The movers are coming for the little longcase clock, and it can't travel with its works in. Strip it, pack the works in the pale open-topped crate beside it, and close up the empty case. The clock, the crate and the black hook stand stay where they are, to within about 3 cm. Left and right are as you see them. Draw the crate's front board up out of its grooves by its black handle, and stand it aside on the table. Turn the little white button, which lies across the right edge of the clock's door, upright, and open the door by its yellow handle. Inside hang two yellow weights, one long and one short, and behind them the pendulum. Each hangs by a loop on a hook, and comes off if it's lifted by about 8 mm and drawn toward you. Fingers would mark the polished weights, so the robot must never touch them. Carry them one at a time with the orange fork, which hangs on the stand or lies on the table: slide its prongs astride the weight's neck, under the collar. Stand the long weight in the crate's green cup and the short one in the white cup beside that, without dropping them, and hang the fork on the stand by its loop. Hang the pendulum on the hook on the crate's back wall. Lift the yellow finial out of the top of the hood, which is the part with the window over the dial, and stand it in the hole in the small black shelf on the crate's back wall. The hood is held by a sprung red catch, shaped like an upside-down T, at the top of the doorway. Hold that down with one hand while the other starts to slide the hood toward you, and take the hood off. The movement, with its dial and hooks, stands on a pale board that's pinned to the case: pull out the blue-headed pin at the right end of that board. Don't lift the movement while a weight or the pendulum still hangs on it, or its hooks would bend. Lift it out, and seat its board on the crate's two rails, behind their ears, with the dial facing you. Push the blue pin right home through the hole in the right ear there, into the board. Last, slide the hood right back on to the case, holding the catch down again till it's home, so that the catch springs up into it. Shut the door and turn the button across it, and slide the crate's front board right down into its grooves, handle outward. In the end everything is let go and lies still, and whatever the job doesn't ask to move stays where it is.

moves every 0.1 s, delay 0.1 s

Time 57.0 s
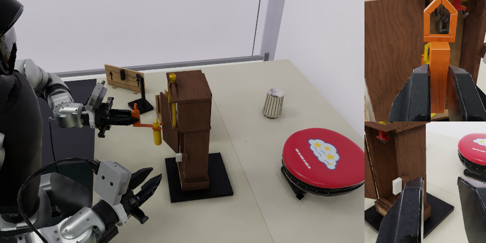C539 R487614355565499576576500435021e419600301 L470624412600502490490501400010e402622452

L485496534497500499491
L487497535498499499491
L492499537498495498491e490462510
L495501539498493498491
L501510538499487499491
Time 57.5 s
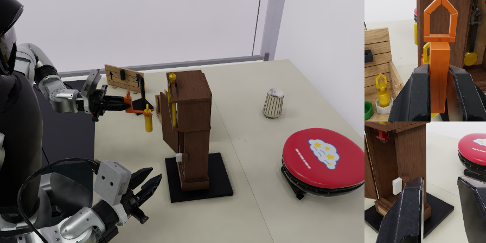C539 R487614355565499576576500435021e419600301 L465623426600501493493499400010e394608458

L505518537499483501491
L513522534500480500491
L514527532502480502491
L510523523502485503491
L509521517503489504491
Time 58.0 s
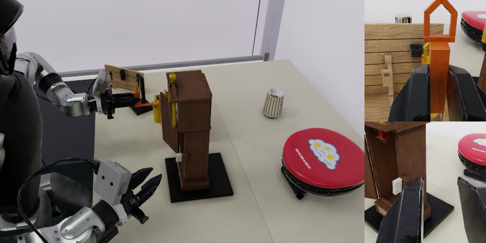C539 R487614355565499576576500435021e419600301 L471630439598499519519495402010e395615456

L511518513503492503491
L512518512502493503491
L508517511502494503491
L506514509502495503491
L506511507502496502491
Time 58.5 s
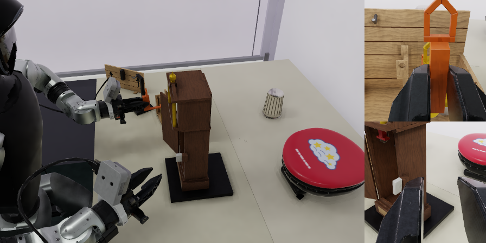C539 R487614355565499576576500435021e419600301 L476636442596500527527496404010e398621454

L506509506502497502491
L505509505502497502491
L505509505502497502491
L504509505502497502491
L503507506502497502491
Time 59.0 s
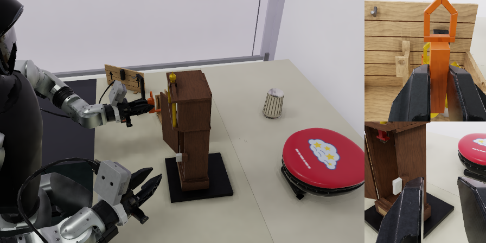C539 R487614355565499576576500435021e419600301 L479638442595501531531497405010e400624452

L501505505
L499503504
L498503504
L498503504
L498503503
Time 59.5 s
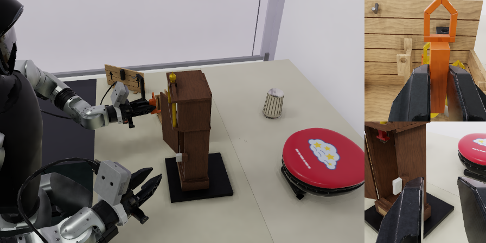C539 R487614355565499576576500435021e419600301 L479639443595502532532498405010e401625451

L498502503
L498502503
L498502503
L499502503
L499502503
L499502503
L499502503
L499502503
L499502503
L499501502
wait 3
L503500502
L508500504
L512500505
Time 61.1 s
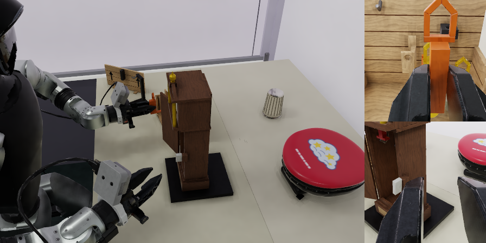C539 R487614355565499576576500435021e419600301 L480640444594502533533499406010e402625451

L513501505
L513502505
L513502506
L509501504
L505501502
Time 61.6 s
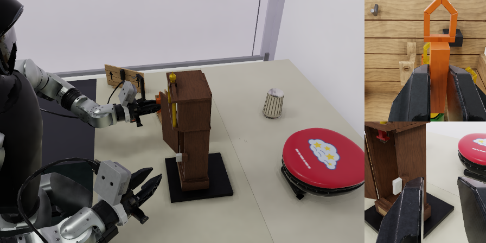C539 R487614355565499576576500435021e419600301 L485640446594502533533499406010e405626451

L502503500
L502505500
L502507500
L502507499
L501505499
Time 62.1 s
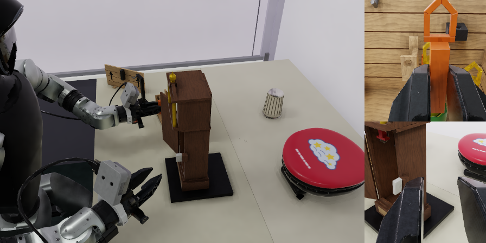C539 R487614355565499576576500435021e419600301 L485643447594503533533499406010e405627450

L501504499
L501505498
L501507498
L501507498
L501505499
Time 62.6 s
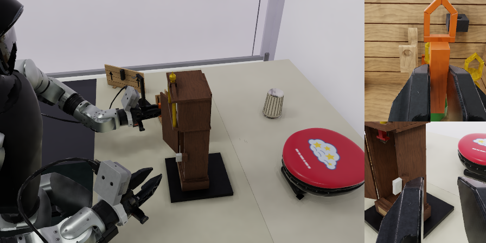C539 R487614355565499576576500435021e419600301 L485645447594502533533499406010e405628449

L501502499
hold
hold
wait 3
L494500496
L488500495
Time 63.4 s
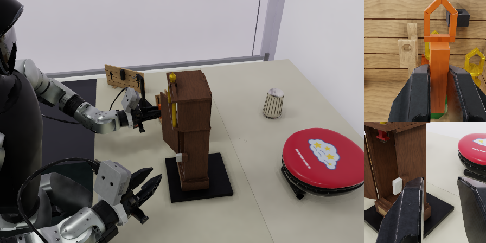C539 R487614355565499576576500435021e419600301 L485646446594502533533499406010e404628448

L483498493
L482497494
L477491493
L472486492
L470485496500499499491
